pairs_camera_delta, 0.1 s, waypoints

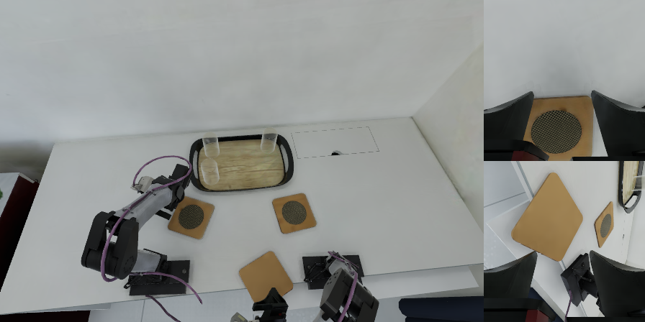R 86 442 754, -25 -32 91, 20 -94 -27, 78. L -292 166 954, -55 20 81, 32 -84 43, 86. Camera 962, 1 -51 -86

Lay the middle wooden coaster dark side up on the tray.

R: position x=+2 y=+40 z=-12 rotation rx=+8.9 ry=-5.0 rz=-9.7 grip=-3 | L: position x=-7 y=+17 z=+5 rotation rx=-3.8 ry=-2.6 rz=+1.3 grip=+1
